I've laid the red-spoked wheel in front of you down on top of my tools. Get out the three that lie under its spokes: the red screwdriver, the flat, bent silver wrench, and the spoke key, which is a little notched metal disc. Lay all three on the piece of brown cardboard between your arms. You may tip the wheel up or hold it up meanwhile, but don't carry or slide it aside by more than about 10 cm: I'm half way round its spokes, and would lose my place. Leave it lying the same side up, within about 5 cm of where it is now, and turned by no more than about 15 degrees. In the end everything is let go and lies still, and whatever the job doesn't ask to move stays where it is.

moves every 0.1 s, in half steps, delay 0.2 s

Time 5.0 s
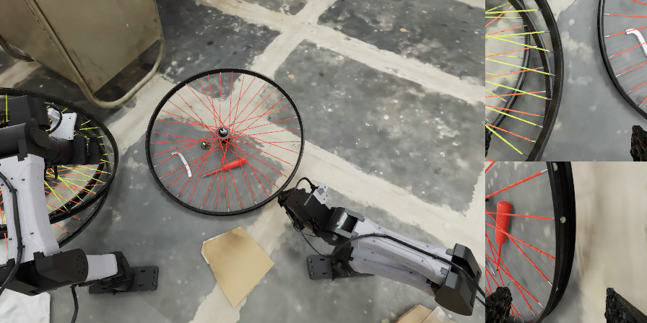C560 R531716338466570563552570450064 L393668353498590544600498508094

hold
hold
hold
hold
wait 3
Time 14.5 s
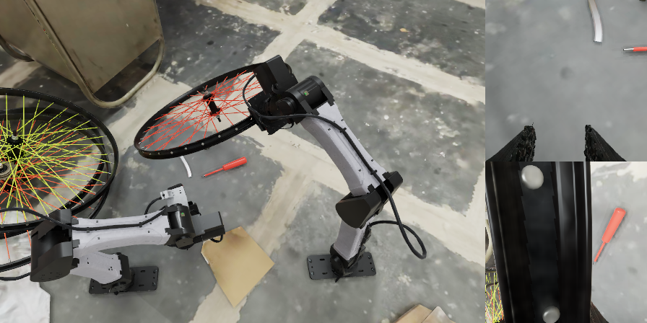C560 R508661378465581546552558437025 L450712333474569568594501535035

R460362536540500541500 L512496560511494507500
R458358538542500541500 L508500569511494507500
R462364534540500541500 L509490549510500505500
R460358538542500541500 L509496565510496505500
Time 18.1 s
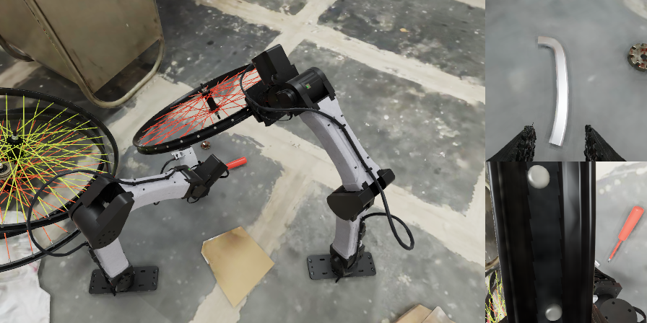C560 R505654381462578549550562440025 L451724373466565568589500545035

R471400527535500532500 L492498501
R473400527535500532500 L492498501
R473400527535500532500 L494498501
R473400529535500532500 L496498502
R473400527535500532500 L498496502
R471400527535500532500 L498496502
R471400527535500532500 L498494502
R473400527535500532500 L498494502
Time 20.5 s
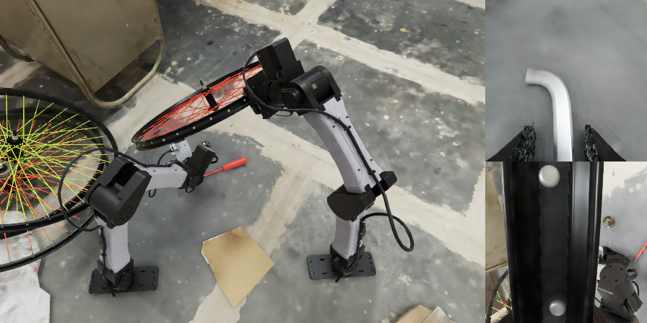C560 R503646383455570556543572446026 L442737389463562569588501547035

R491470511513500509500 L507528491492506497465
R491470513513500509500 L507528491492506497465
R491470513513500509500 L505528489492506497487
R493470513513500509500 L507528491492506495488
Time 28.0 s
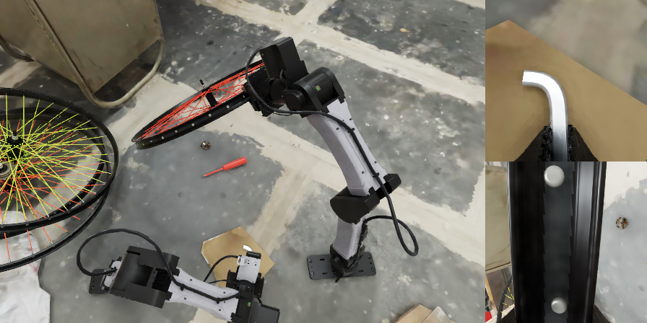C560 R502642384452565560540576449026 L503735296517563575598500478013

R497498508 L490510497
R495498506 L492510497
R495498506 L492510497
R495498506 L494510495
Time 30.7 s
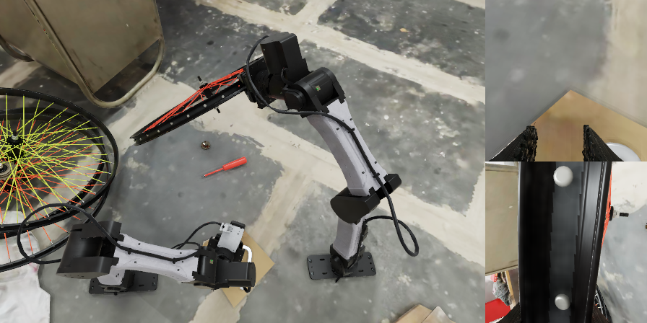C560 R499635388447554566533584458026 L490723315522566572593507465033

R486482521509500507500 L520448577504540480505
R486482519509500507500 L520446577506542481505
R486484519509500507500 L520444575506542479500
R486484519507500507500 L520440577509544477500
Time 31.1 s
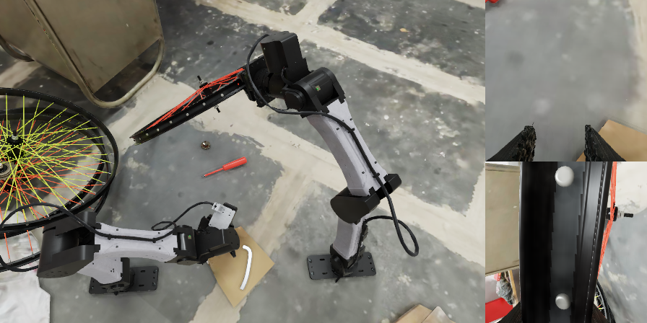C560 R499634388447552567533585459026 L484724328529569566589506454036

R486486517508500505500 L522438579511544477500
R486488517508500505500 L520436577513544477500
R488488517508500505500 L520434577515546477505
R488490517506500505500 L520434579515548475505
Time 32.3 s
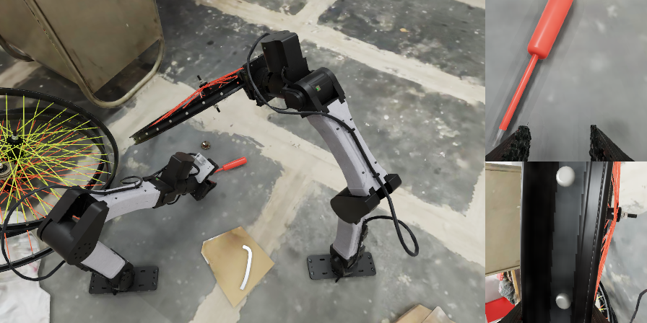C560 R499634388446551567532586460026 L472729363553573543566496425042

R488492515506500505500 L548440562526520481500
R488492515506500505500 L548438554526516481500
R488492515506500505500 L547438549526514481500
R488492515506500505500 L547438547526512481500
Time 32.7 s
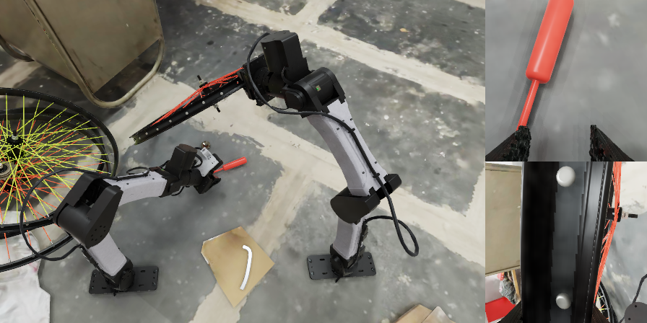C560 R499633388446551567532586460026 L475731368558572538560494420042

R488492515506500505500 L547436547526510483500
R488492515506500505500 L547436547526510483500
R488492515506500505500 L547436547526510483500
R488492515506500505500 L546436543524508483500
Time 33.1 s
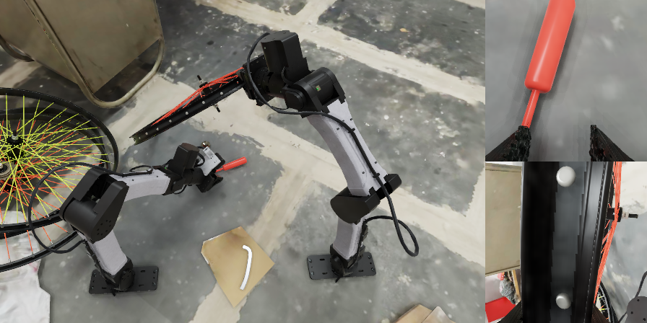C560 R499633389446551567532586460026 L477733370558572538559494419042

R488492515506500505500 L542434539524508483500
R488492515506500505500 L536434536524508483500
R491494513 L534436536524508485500
R491494513 L532436536524508485500
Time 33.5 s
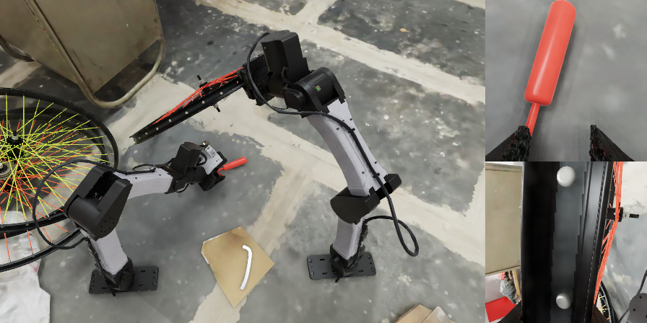C560 R498633389446550568531586461026 L478733372559571538558495419042

R493496511 L532436536522508484500
R493498509 L532436536522508484500
R493498509 L532436536522508484500
R493498509 L533436534522508484500
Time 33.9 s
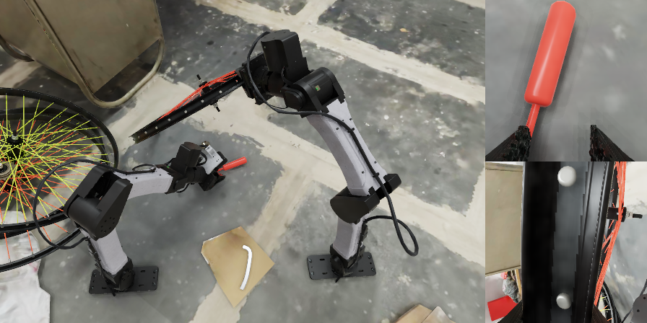C560 R498632389446549568530587461025 L479733372559571538558495419042

R495498510 L533436534522508484500
R495498510 L533436534522508484500
R495500510 L533436534522508484500
R495500510 L533436534522508484500
R495500510 L529442529520508484500
R495500510 L520456520515506488500
R495500508 L511472509509504493500
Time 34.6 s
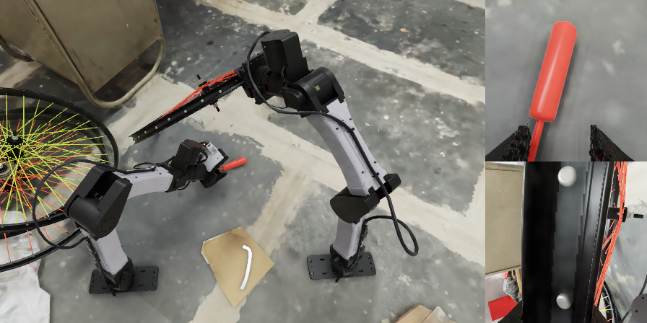C560 R498632389445549568530587462025 L481730374562568540557496418042

R495500510 L506480505506502497500
R495500510 L504482504506502497500
R495500510 L503482506506502497500
R495500508 L504482504506502497500
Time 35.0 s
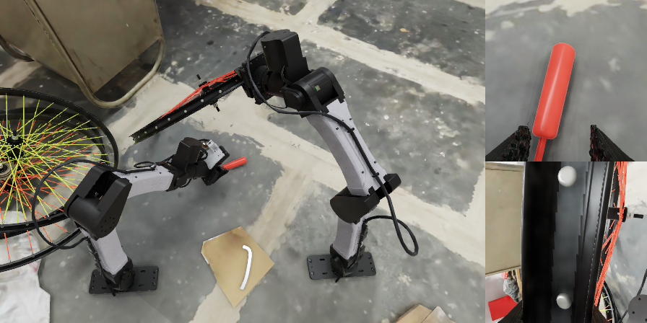C560 R498632389445549568530587462025 L482728376564565541556497417042

R495500508 L504482504504502496500
R495500508 L504484504
R495500508 L504484504
R495500508 L504484504
R495500508 L504484504
R495500508 L503484506
R497500508 L512492515504498496509
R497500510 L523500527504496498509
R497500510 L533518534504496498508
R495500508 L536540534
R495500508 L529552529500492502500
R495502508 L521550528500490502500
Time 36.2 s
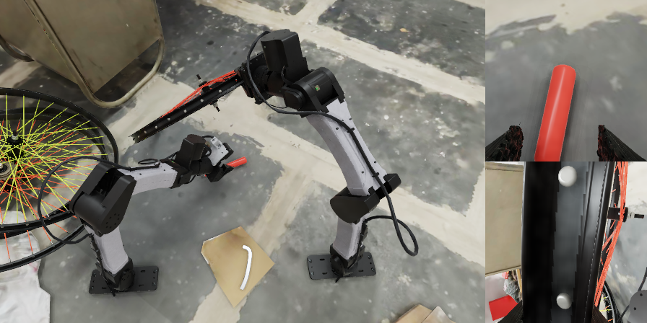C560 R498632389445548568530587462025 L487727379566562542554499416052

R495502508 L517538526502490500500
R495502508 L513530528502490500500
R497502508 L510522523502490500500
R497502508 L508520519502492500500
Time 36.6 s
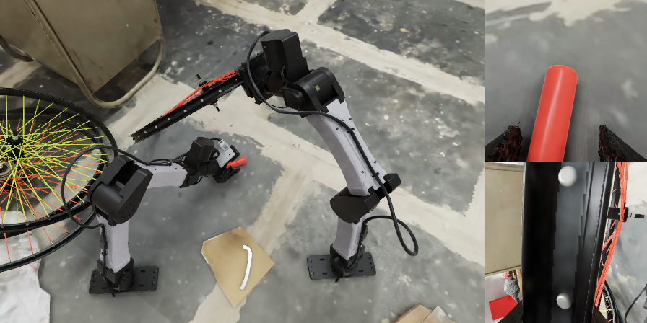C560 R498632389445548568530588462025 L491735382566563541554498416053

R497502508 L502514514502492500500
R495502508 L499514510500492502500
R495502508 L495514508498492502500
R495502506 L495512508498492502500
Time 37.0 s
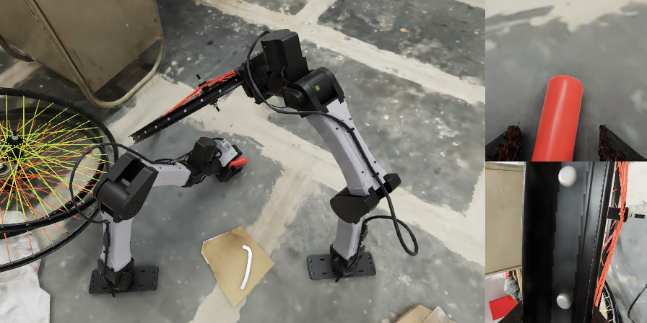C560 R498632389445548568530588462025 L493737383566562542554499416053

R497502508 L495512508498492502460
R497502508 L493514505498492504460
R497502508 L493512505498492504466
R495502506 L494512503498494504478
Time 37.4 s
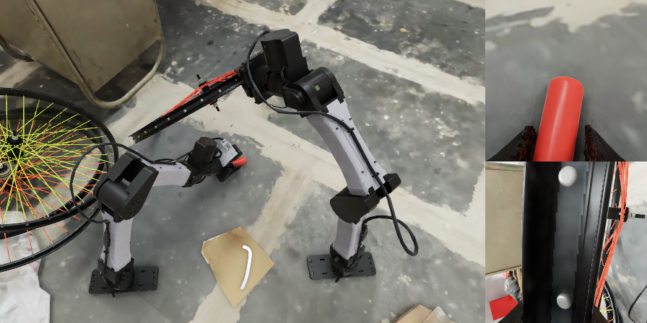C560 R498632390445548568530588462025 L493737384566562542554499416029

R497502506 L494512503498494504478
R497502508 L494512503498494504478
R497502508 L480490496498494504490
R497502506 L469468487498494504490
R497502506 L451436470498492504490
R497502508 L437406451498492502490
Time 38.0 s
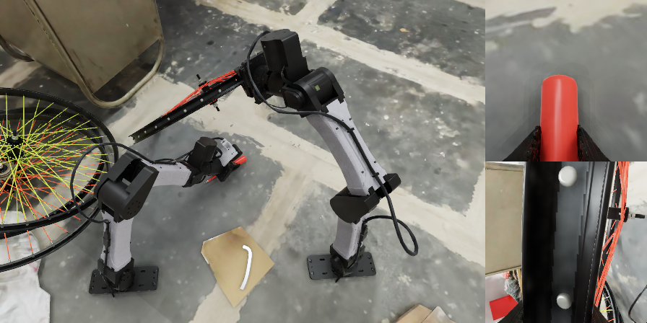C560 R498632390445548568530588462025 L493737384566562543555499416023

R497502506 L443404435500484502490
R497502506 L452426426500476502490
R497504506 L459462417496470504490
R497504506 L472496404491464507490
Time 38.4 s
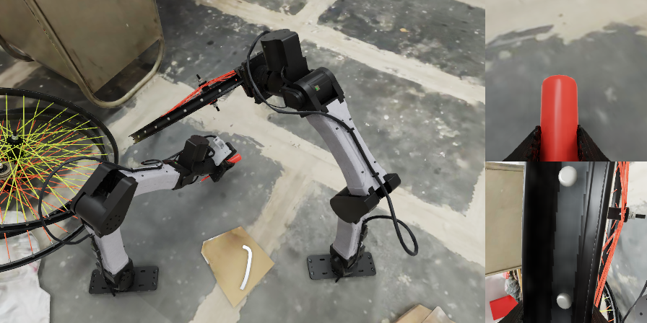C560 R498632390445548568530588462025 L488723378566560546557500418023

R497502506 L476504407491458505490
R497502506 L477502417496454504490
R497502506 L472498424498450504490
R497502506 L470496428500446502490
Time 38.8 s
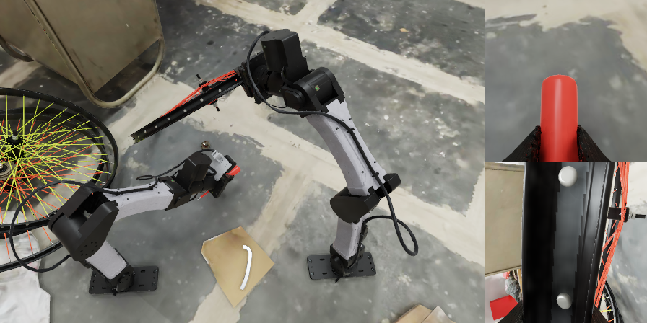C560 R498632390445548568530588462025 L488720362560562550565499424023

R497502506 L465496432500446502490
R497502506 L461500431502444502490
R497502506 L457500433502442504490
R497502506 L453502436502442504490
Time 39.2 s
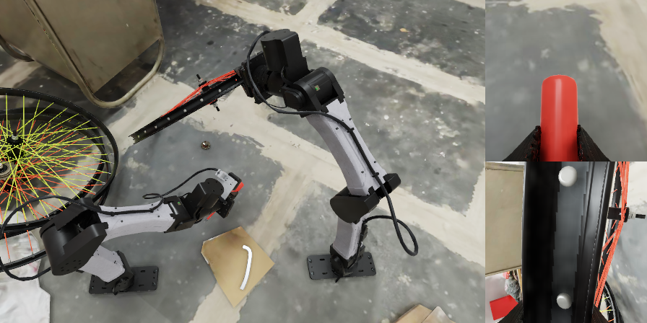C560 R498632390445548568530588462025 L491719347552563558576498435023

R497502506 L450500438504440504490
R497502506 L452490442506438503490
R497502506 L462482445508440501490
R498502504 L462486445510440505490
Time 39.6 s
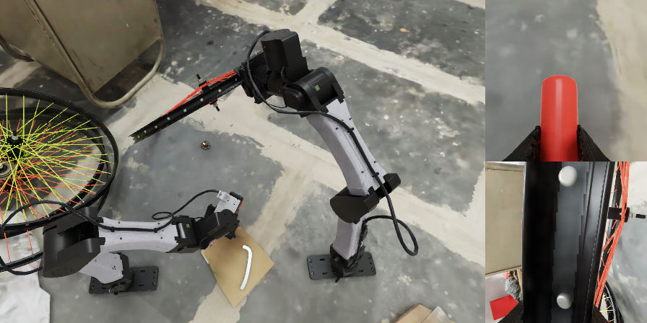C560 R497632390445548569530588462025 L492721332540565565586498449023

R498502502 L452500442509440509490
L446502444511442513490
L441512447513446513490
L439518451515448514490
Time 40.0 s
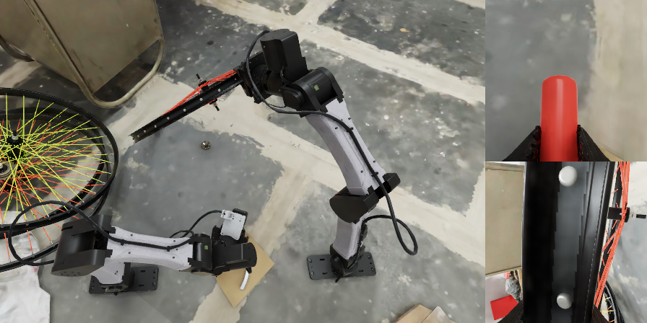C560 R497632390445548569529588463025 L496720318528565570595494468023

L436522457516452516490
L438528481518462516490
L441526506521474514490
L443522522521482514490
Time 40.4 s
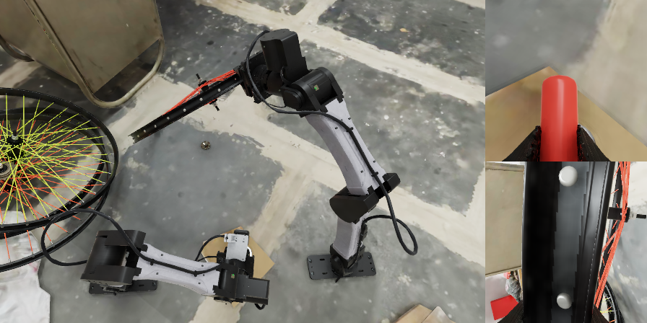C560 R497632390445547569529588463025 L496726305513568572599494487023

L451516525521490514490
L453512525520494516490
L455512527520496518490
L457512527520498518490
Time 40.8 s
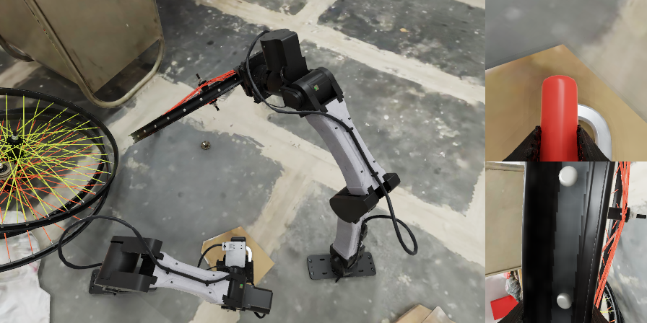C560 R497632390445547569529588463025 L494731303508568573600493496023

L459512528520498518490
L459512526520500518490
L459512526520500516490
L459512526520500516490
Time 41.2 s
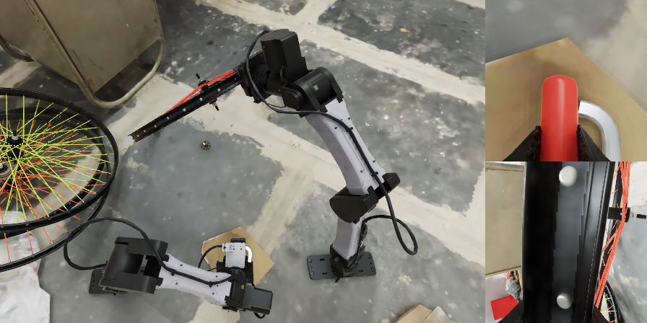C560 R497632390445547569529588463025 L494734303507568573600493497023

L459506528520500516490
L457504525518500518490
L455504523516500518490
L455504523516500520490
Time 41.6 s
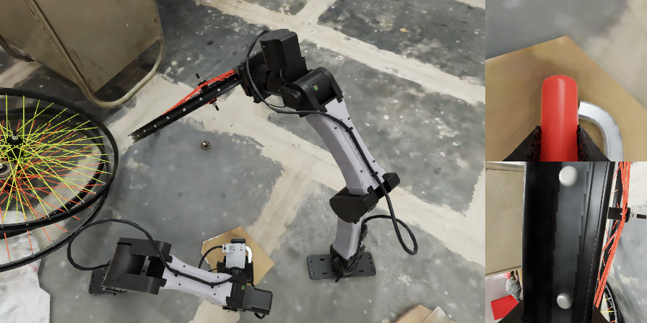C560 R497632390445547569529588463025 L494735304507566574600492497023

L455502523514498520490
L455502521514498520490
L455502521514500520490
L456502519514500520490
L455502521514500520490
L455502521514500520490
L455502521514500520490
L456502519514500520490
L455502521514500520490
L460502518512500519490
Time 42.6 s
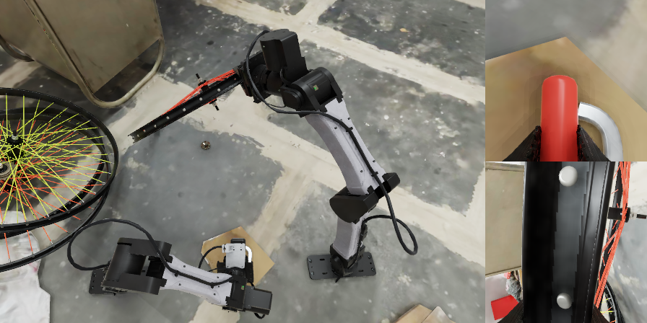C560 R497632390445547569529588463025 L494735304508566575600492497023

L462502516510500519490
L464502514510500517490
L464502514510500517490
L464502514510500517490
L464502514510500517490
L464502516510500517490
L466502512510500517490
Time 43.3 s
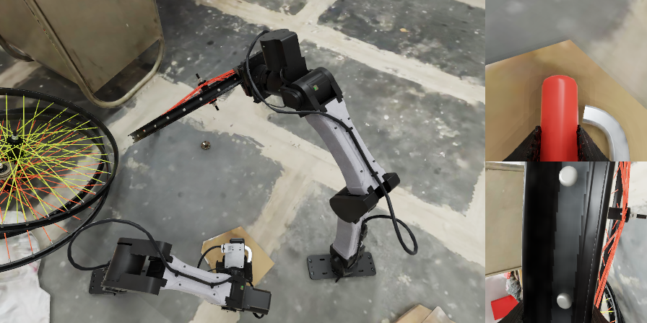C560 R497632390445547569529588463025 L493735304507564576600493497023

L471500509506500515490
L475500507504498515490
L475500507505498513490
L477500508505498513490
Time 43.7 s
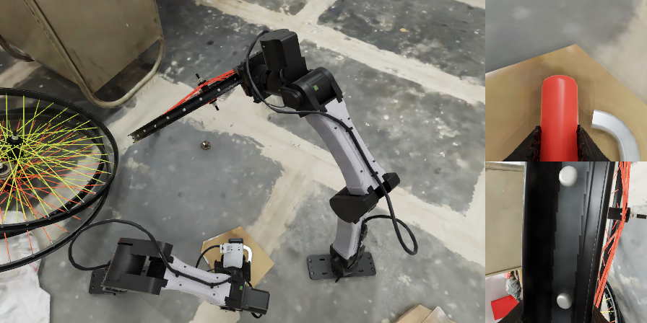C560 R497632390445547569529588463025 L492735305506563578600495496023

L479500506505500513490
L479500506503500512490
L490500503501500506490
L502500502500500500490
L502500500500500500516
L500500500500500500516
L500500500500500500514
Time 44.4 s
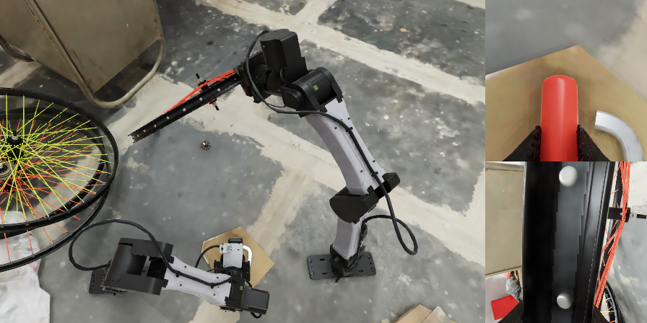C560 R497632390445547569529588463025 L492735305505562578600496497023

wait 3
L498474502
L498448500
L495412510
L494378519
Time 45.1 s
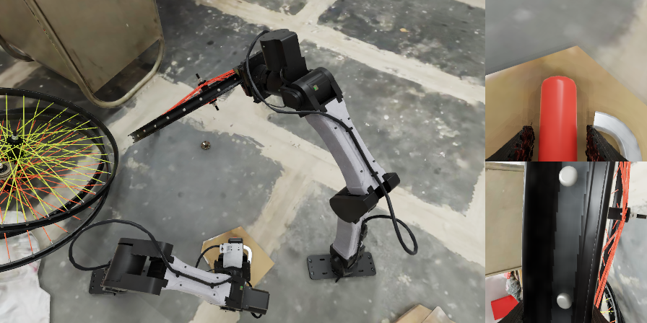C560 R497632390445547569529588463025 L492735306505562578600496497037

L489380545498498498500
L476402570
L465432581501498506500
L461458582503500508507
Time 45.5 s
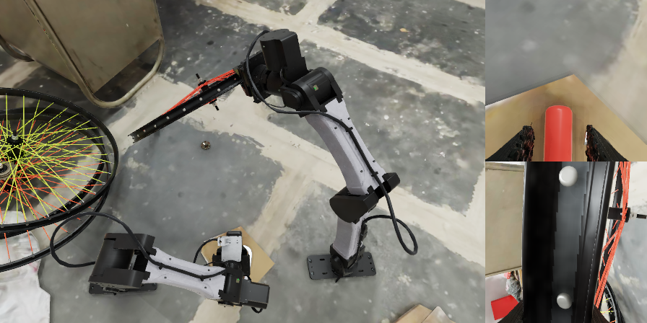C560 R497632390445547569529588463025 L491723309506562578600493498037

L467472581504504504507
L475476582
L481474584504504496500
L489472585505506492500
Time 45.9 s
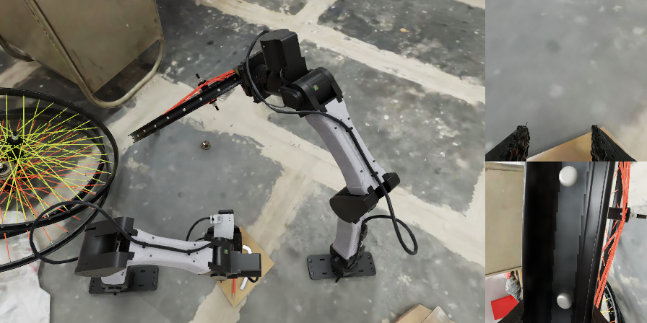C560 R497632390445547569529588463025 L483720323499563578600500502043

L491474583505506492500
L491476585503506492507
L495474586503506490507
L497474586505506490500
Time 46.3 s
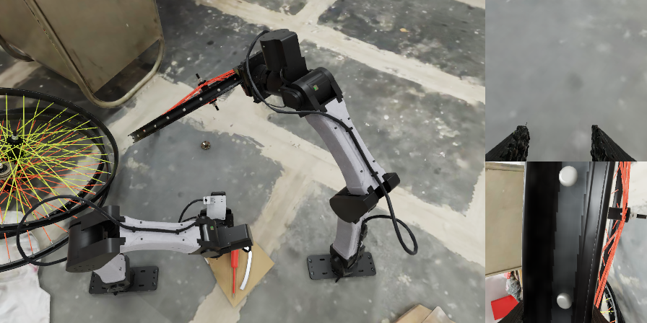C560 R497632390445547569529588463025 L477721336495562578600503504045

L495474586505508489500
L497472586507508489500
L497470586507508489500
L500466589507508487506
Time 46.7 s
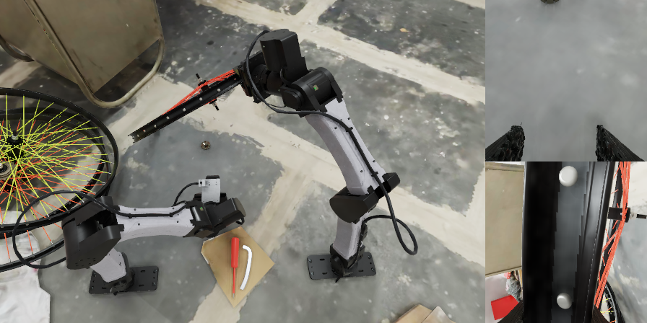C560 R497632390445547569529588463025 L471722351492563577600506506050

L498468590509508487506
L496472592509508489500
L498480592509508491500
L500488595507508493500
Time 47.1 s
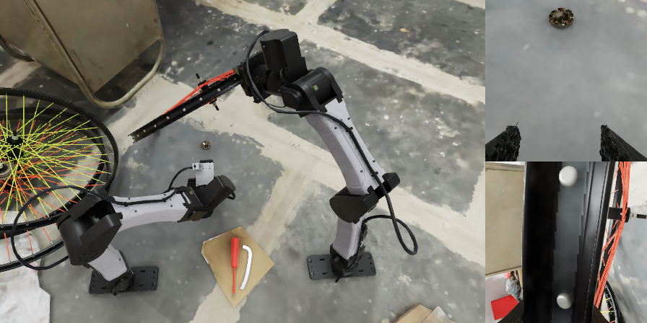C560 R497632390445547569529588463025 L466721363491562578600504508055

L504488595507508493500
L513480600511508489505
L523472599514510485505
L528470590516510486500
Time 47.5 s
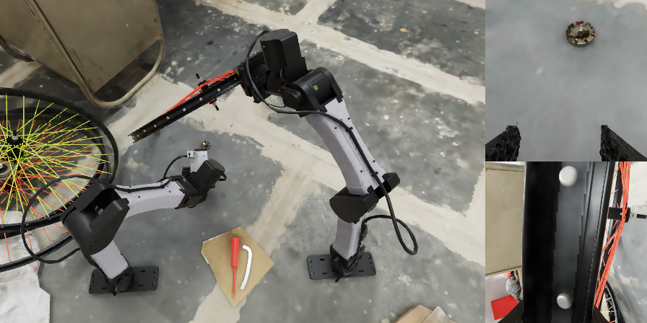C560 R497632390445547569529588463025 L460725374488564576599508509056

L528470577514510485500
L530464560516508486500
L530464556516508486500
L530466554516506486500
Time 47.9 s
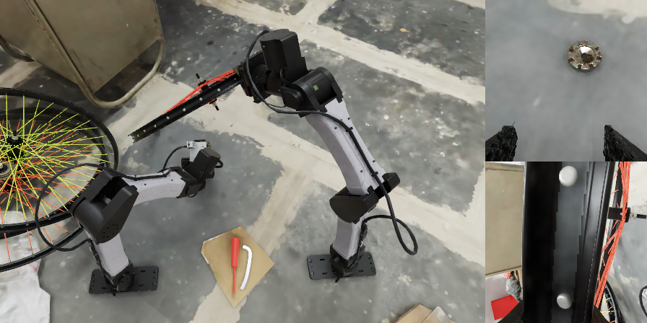C560 R497632390445547569529588463025 L459728384489564576599507508059

L528468553514506485500
L527468551513504487500
L527466549513504487500
L527464549515504488500
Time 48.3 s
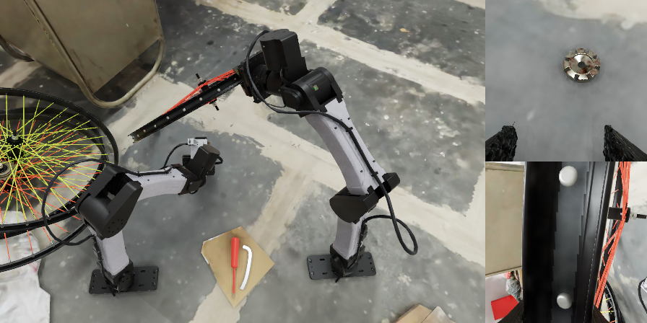C560 R497632390445547569529588463025 L459729387490564576600507507059

L525466549516504486500
L523466547514504485500
L525462543514504485500
L526458539515504488500
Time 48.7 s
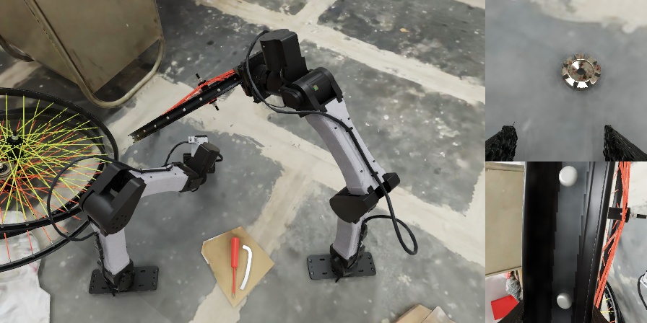C560 R497632390445547569529588463025 L459731390490564576600507507059

L527458533515506488500
L527460533515504488500
L525460531513504487500
L525462531513504487500
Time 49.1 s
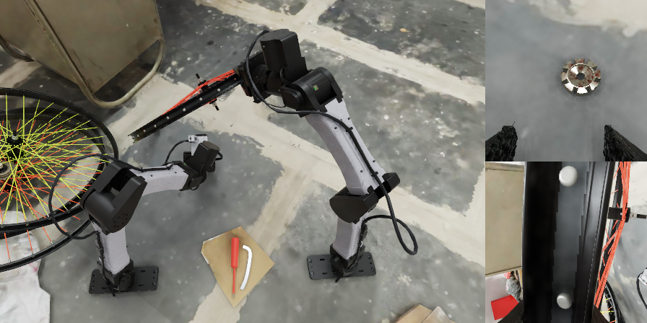C560 R497632390445547569529588463025 L460731391491564576600507507059

L525462531513504487500
L525462531513504487500
L525462531513504487500
L525462531513504487500
L521464526513504489500
L512474519509502493500
